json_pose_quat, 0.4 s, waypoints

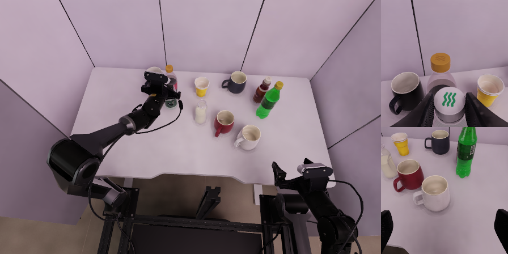R 101 -276 268, 86 15 -49, 16 -99 -2, 100. L 409 154 254, 91 -14 -39, -16 -99 0, 31. Camera -125 46 925, 46 0 -89, 5 -100 2
{"right": {"position": [0.101, -0.276, 0.268], "rotation": [0.050, -0.860, -0.061, -0.503], "gripper": 0.100}, "left": {"position": [0.409, 0.154, 0.254], "rotation": [0.043, 0.830, -0.065, 0.552], "gripper": 0.031}}

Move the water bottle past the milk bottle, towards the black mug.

{"left": {"position": [0.400, 0.218, 0.209], "rotation": [-0.063, 0.817, 0.111, 0.563], "gripper": 0.001}}
